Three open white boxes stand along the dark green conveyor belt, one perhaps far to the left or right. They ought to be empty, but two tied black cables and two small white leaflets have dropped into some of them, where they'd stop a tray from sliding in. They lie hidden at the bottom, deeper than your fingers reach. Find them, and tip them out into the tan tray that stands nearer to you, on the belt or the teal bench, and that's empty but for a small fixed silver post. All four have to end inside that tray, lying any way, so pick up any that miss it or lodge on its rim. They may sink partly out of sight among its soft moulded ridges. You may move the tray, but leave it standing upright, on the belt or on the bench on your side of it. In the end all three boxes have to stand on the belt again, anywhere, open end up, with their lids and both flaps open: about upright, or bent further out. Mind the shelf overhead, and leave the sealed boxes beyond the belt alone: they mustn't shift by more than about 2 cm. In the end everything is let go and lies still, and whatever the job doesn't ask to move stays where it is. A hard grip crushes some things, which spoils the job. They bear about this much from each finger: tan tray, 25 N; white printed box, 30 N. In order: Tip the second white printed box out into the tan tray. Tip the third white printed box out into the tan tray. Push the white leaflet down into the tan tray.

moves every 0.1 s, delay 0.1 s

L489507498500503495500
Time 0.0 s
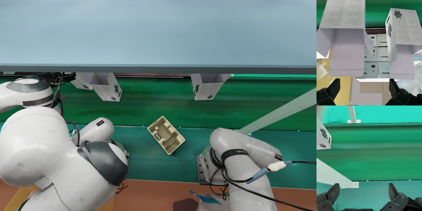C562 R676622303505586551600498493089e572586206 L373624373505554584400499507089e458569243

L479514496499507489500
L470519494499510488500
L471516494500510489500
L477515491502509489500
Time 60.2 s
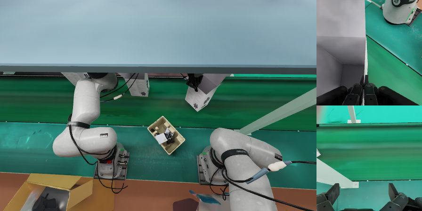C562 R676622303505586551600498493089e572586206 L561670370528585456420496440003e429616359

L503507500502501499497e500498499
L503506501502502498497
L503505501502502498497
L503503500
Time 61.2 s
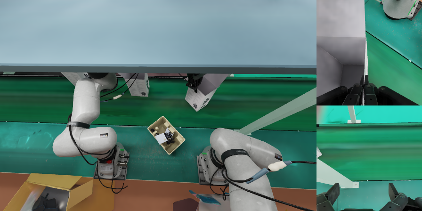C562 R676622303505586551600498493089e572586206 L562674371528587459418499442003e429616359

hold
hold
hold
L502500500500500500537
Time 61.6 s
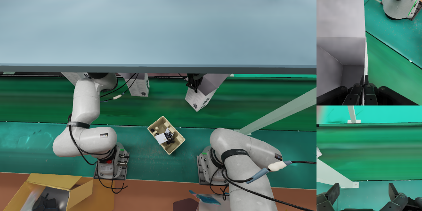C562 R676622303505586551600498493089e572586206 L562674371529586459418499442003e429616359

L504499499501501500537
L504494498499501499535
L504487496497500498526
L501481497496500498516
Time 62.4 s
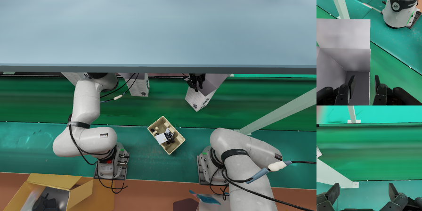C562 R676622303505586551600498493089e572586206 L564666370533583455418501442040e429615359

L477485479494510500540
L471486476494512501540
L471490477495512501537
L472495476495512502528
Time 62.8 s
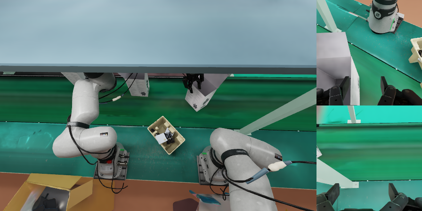C562 R676622303505586551600498493089e572586206 L557662364527580446412498452061e426616359

L473504477496512503518
L473511479497513505509e497496499
L476518481499513506500e502495499
L480522483500512506500
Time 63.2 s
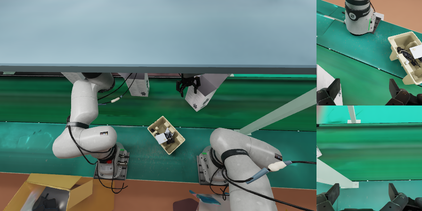C562 R676622304505586551600498493089e572586206 L545665354511578438405491471089e423616359

L482523485500511506500
L482526487501511506500
L482526488502512505500
L482525487503513504500
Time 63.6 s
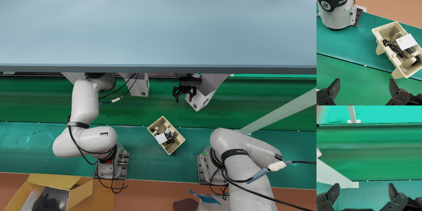C562 R676622303505586551600498493089e572586206 L538674349496578438403484485089e426616359

L482525487502514504500
L481524486502516504500
L480523484502518503500
L481517481502519501500
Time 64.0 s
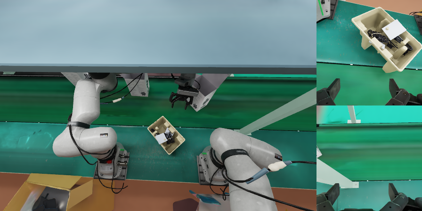C562 R676622303505586551600498493089e572586206 L530686343480580443402478505089e428618359

L481512481501519500500e503495499
L482505481499519499500e502494499
L484502480499519499500
L486496477498519498500
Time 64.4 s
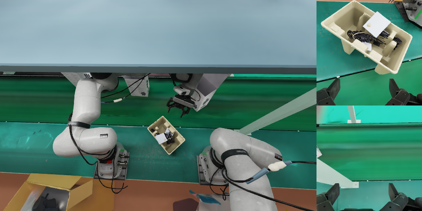C562 R676622303505586551600498493089e572586206 L522692334464580453409479535089e430617359

L487493475498519496500
L488490474497518495500
L488489473497518495500
L489489471498518495500
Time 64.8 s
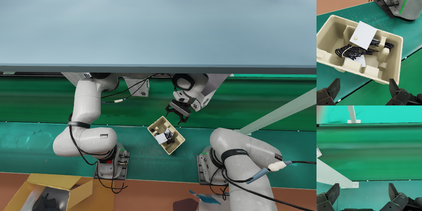C562 R676622303505586551600498493089e572586206 L518690323457581461421487560089e431616359

L490489469499518494500
L491489471500516493500
L493491477500513494500
L494493483499510495500
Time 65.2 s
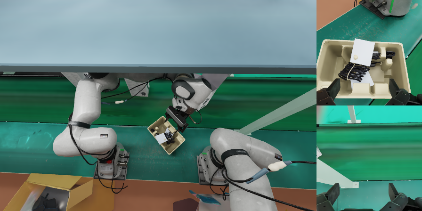C562 R676622303505586551600498493089e572586206 L514686311455584470437494578089e431615359

L496495491499506498500
L497495492500505498500e499493499
L497494492500505498500e499492498
L496493490501505498500
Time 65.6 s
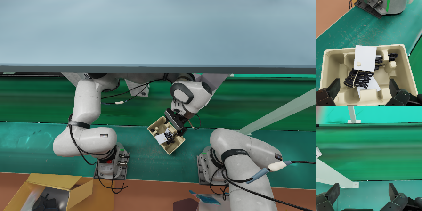C562 R676622303505586551600498493089e572586206 L513685306457586474445498584089e430615359

L496494492500504498500
L497496494500503499500
L497496494500503499500
L497495494500504498500
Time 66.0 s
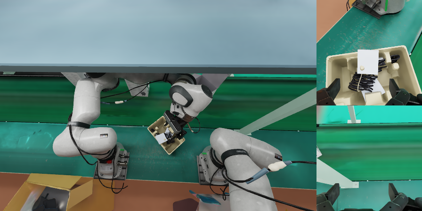C562 R676622303505586551600498493089e572586206 L512683303457587476450499587089e430613358

L497495494501504498500
L498497497
L498498499
hold
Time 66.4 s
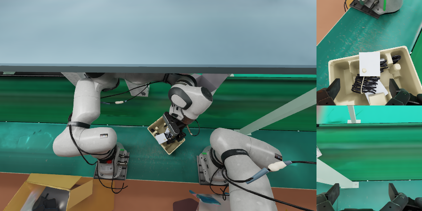C562 R676622303505586551600498493089e572586206 L512682301459588479454500589089e430613358

hold
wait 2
L492511498500500500489
L484524496500500500489
L482532495499500500492
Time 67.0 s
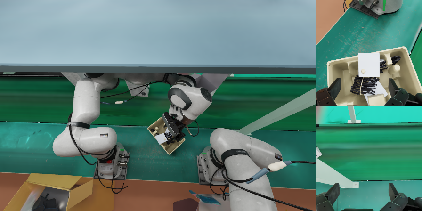C562 R676622303505586551600498493089e572586206 L510684301458588479454499589082e429614358

L485527496
L490519498e492499500
L493514497e495494499
L495513498
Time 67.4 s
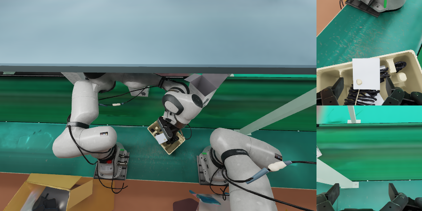C562 R676622303505586551600498493089e572586206 L504694299458588478454500589078e424617360

L497508499
L497508499
L497507499
L497508499
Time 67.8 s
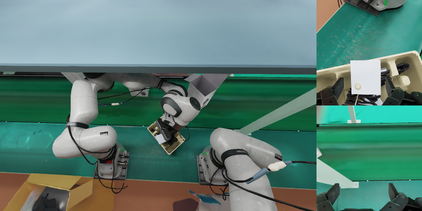C562 R676622303505586551600498493089e572586206 L502698298458588478454500589078e423616359

L498506498
L498506498e499496499
L498507498e499496499
L497507500
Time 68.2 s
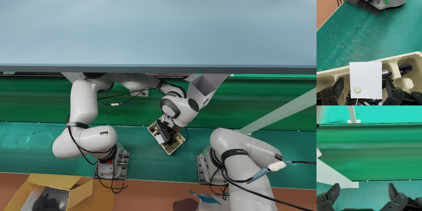C562 R676622303505586551600498493089e572586206 L501700297458588478454500589078e423617360

L498504500500500500460
L498504501500500500460
L498503501500500500460
L498504499500500501460
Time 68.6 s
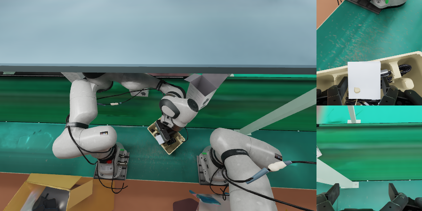C562 R676622303505586551600498493089e572586206 L501700298459588478454500589061e422616359

L497506498500500501460
L497506498500500501460
L497506498500500501460
L497506498500500501460
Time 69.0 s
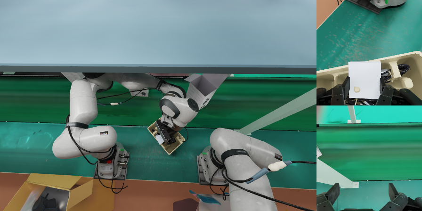C562 R676622303505586551600498493089e572586206 L502700298459589478454500589055e422616359

L497506498
L497506499
L497506499
L497506499
L497506499
L497506499
L497506499
L497506499
L497506499
L497506499
L497506499
L497506499
L497506499
L497506499
L497506499
L497506499
L497506499
L500499499
L503493500
L517496499503498495490
L530502499506496489490
L528510498508496486490
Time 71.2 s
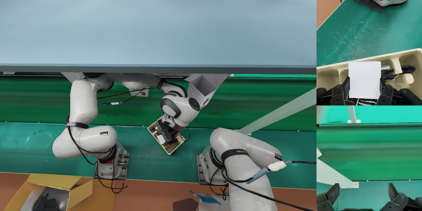C562 R676622303505586551600498493089e572586206 L506699297463591480452500587055e423615359

L520513499509496486490
L513515502506497490490
L508517504502499496490
L505514504499500500517
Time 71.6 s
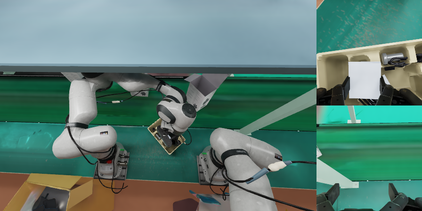C562 R676622303505586551600498493089e572586206 L512702296478597487447499585055e422614359

L506509503500500499517
L507506503500500498517
L505504502500500499511
L502502501
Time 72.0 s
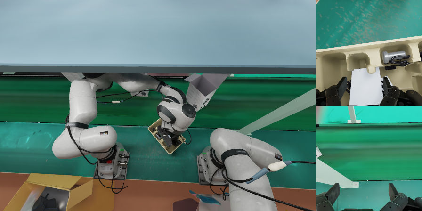C562 R676622303505586551600498493089e572586206 L513705297479597487447500585071e422615359

L501501501
hold
hold
hold
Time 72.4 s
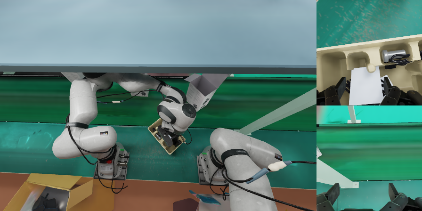C562 R676622303505586551600498493089e572586206 L514705297479597487447500585071e423615359

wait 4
L503487501
L506473503
L503468506497498505500
L497474508493496511500
L497480507490494513518
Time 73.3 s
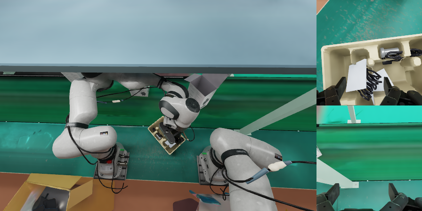C562 R676622303505586551600498493089e572586206 L515696299476596484445500584071e423613359

L498479506491494513518e513496498
L497478505492495513515e513494497
L497477506492495513505
L498477507491495512500
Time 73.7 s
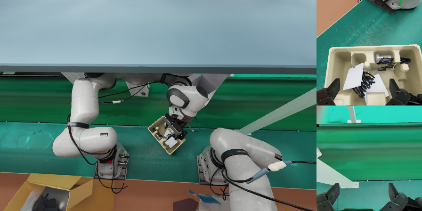C562 R676622303505586551600498493089e572586206 L515690302463588471439501579089e427613358

L497478507491495512500
L498486504494497507500
L499493499498499503500
L498497496
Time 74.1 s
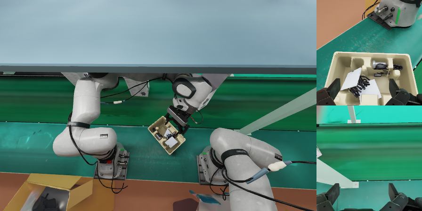C562 R676622303505586551600498493089e572586206 L514683305454578459433500575088e431613358

L498497497
L499497499
L498497498
L498498499
